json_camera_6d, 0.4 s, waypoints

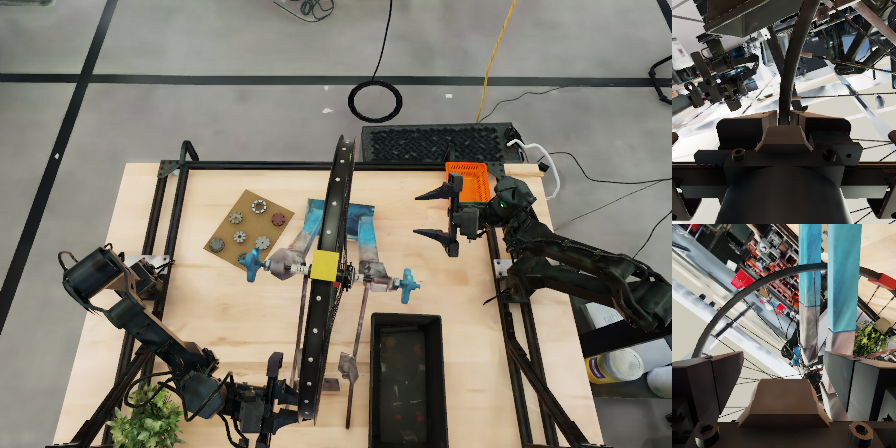R 183 -20 909, -100 0 5, 2 96 26, 67. L -48 339 751, 99 13 -4, 14 -99 8, 11. Camera 1033, 1 -42 -91
{"right": {"position": [0.183, -0.020, 0.909], "rotation": [0.043, -0.265, 0.963, 0.015, 0.964, 0.264], "gripper": 0.067}, "left": {"position": [-0.048, 0.339, 0.751], "rotation": [0.029, 0.084, 0.996, 0.138, -0.987, 0.079], "gripper": 0.011}}

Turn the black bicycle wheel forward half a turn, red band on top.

{"right": {"position": [0.143, -0.095, 0.934], "rotation": [0.093, -0.606, 0.790, -0.011, 0.793, 0.610], "gripper": 0.066}, "left": {"position": [-0.050, 0.330, 0.713], "rotation": [0.005, 0.236, 0.972, 0.142, -0.962, 0.233], "gripper": 0.007}}
